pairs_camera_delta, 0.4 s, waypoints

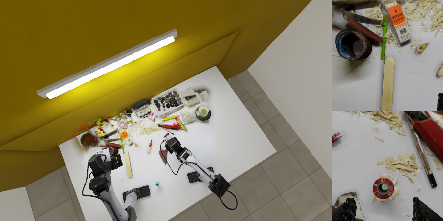R 19 232 1190, -38 -17 91, 75 -64 19, 50. L -329 290 975, -8 -17 98, 96 -26 3, 94. Camera 1314, 0 -27 -96

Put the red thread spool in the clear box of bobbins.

R: position x=-13 y=+2 z=+49 rotation rx=+0.8 ry=+0.6 rz=+0.4 | L: position x=+0 y=+0 z=+0
